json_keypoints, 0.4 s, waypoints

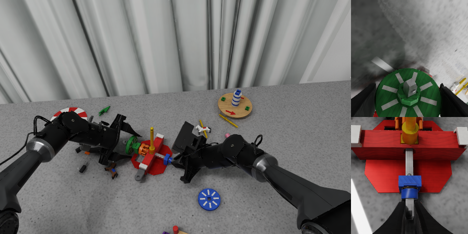R 381 -74 26, 33 60 -73, 89 -46 1, 8. L 448 59 37, 21 -62 -76, 73 -42 54, 60. Camera 2 -30 654, 66 -7 -75, -10 -99 0
{"right": {"points": [341.9, -146.2, 113.3, 368.9, -67.3, 25.9, 393.4, -80.2, 26.2]}, "left": {"points": [423.3, 133.0, 127.8, 477.2, 42.4, 58.1, 419.2, 75.9, 15.1]}}

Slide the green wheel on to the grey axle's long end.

{"right": {"points": [344.0, -139.2, 119.2, 372.6, -61.5, 31.6, 393.6, -72.4, 31.9]}, "left": {"points": [416.6, 122.8, 127.1, 464.1, 30.3, 56.4, 409.5, 63.2, 16.6]}}
